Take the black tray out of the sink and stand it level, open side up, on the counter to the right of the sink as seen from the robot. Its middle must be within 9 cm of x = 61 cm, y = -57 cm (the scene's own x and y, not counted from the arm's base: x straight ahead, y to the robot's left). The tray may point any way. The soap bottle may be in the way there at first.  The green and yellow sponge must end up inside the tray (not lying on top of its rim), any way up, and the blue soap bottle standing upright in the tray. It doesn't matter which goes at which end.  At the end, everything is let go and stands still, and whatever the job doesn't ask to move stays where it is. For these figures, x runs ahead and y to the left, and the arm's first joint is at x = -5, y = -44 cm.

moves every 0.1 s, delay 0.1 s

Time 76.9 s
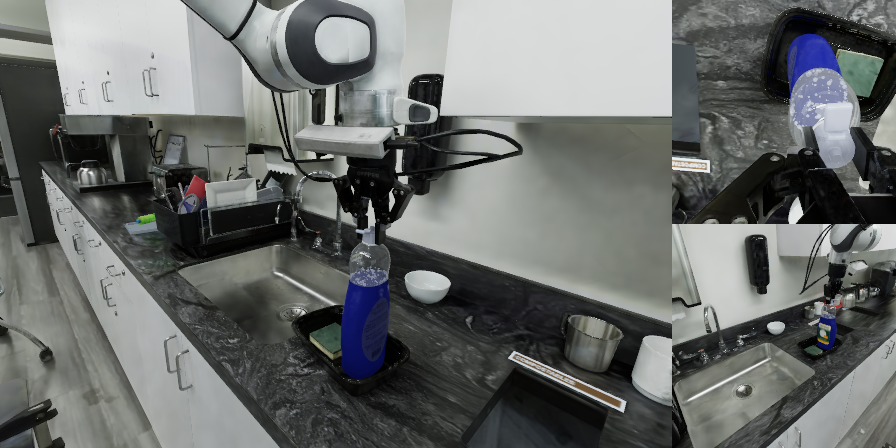C516 R515545380508599509422500563030e412447314

R501507498499504499490
R501505498
R501505498
R500505498
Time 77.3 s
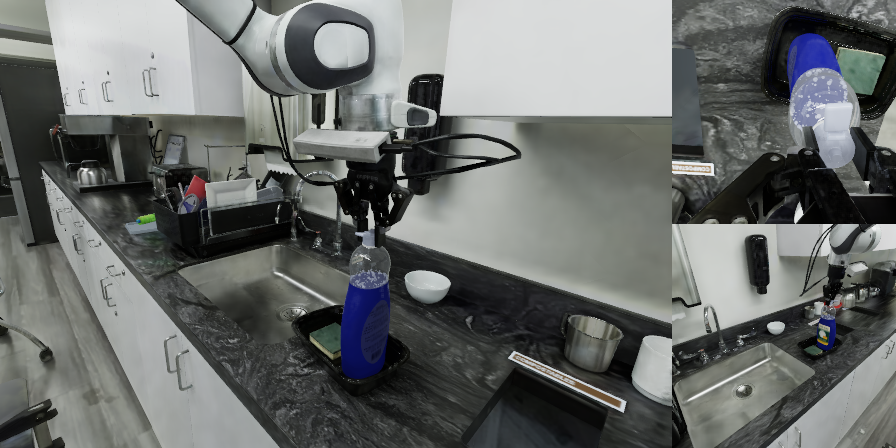C516 R515546381508599509425500566030e412447314

R500505498
R500505498
R500505498
R500505497
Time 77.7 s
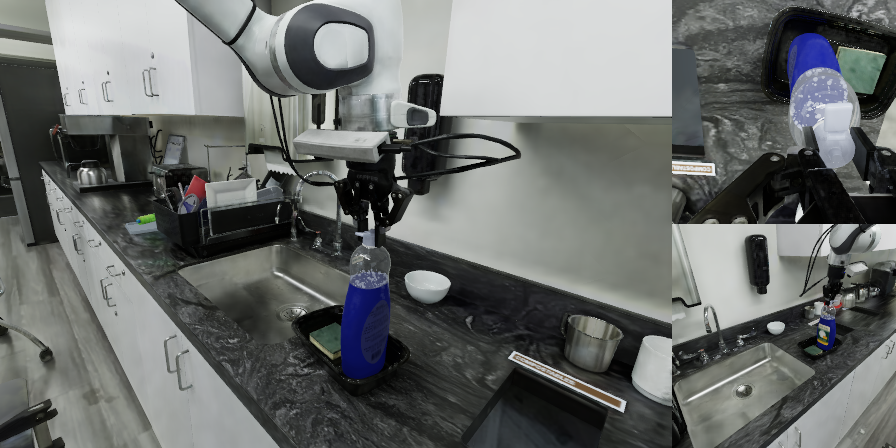C516 R515546381509599509425500566030e412447314

R500505497
R500504497
R499504497
R499504497
R499504497
R499504497
R499504497
R499504497
R499504497
R499504497500500501530
